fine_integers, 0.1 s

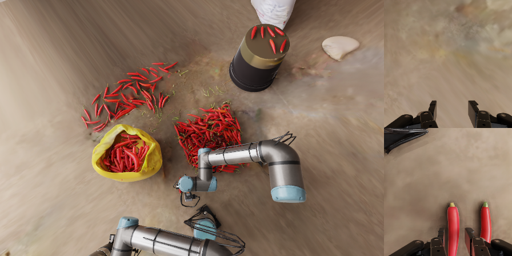R 244 236 29, 0 0 -100, 50 86 0, 33. L 220 689 217, 0 0 -100, -76 65 0, 49. Camera 200 232 1328, 24 -19 -95, -61 -79 0
24385,23594,2872,8180,30302,12,3301,21991,68912,21679,-13188,28468,3,4937

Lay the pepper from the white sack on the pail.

24294,23570,1415,8182,30306,-2,1657,21983,68916,21685,-13183,28473,0,4954
